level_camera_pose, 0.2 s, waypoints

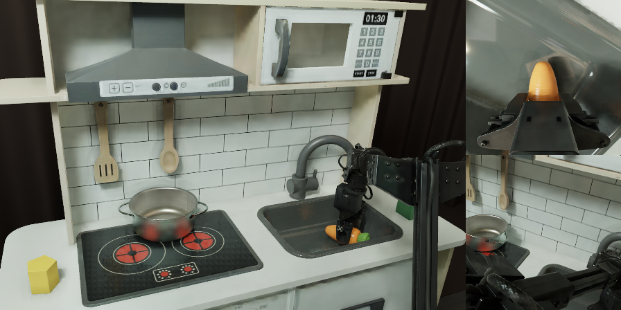R 250 445 702, -1 100 -2, 64 2 77, 37. Camera 416, 2 38 92, 100 -4 0
R563611426499600498564502577037

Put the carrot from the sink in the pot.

R556603425498600503561499580031
